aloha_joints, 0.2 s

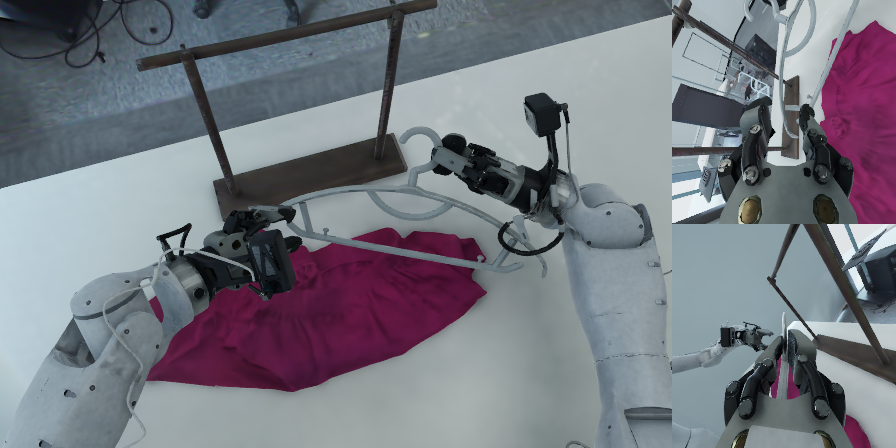R joints -57 -71 101 -61 3 -50 64, 561 -241 262, 58 79 21, 69 -34 -65, 6. L joints 40 -63 -38 -78 98 -32 13, 536 -19 221, 38 -87 -32, -73 -6 -68, 36. Camera 237 5 918, 37 -12 -92, -30 -95 0
[0.692, -1.102, -0.668, -1.366, 1.708, -0.558, 0.220, 0.30, -0.997, -1.231, 1.757, -1.064, 0.045, -0.876, 1.108, 0.05]

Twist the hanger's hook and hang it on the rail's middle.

[0.734, -0.944, -0.727, -1.507, 1.647, -0.600, 0.232, 0.30, -1.127, -1.320, 1.805, -1.355, -0.218, -0.758, 0.916, 0.00]
